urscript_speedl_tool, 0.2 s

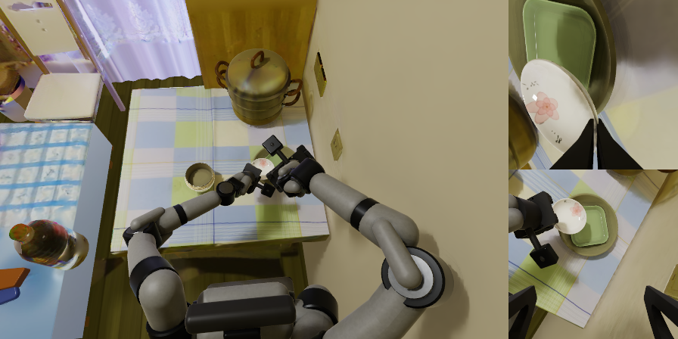R 94 793 417, -7 83 55, 76 -32 56, 89. L -2 1073 516, 32 83 45, -45 55 -70, 2. Camera 1161, -1 89 46, 100 1 0

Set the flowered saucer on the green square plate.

speedl(in_tool([0.000, 0.000, 0.000, 0.00, 0.00, 0.00]), a=5) # right
rq_move(2) # right
speedl(in_tool([0.058, -0.166, 0.140, 0.00, 0.05, 0.03]), a=5) # left
rq_move(255) # left
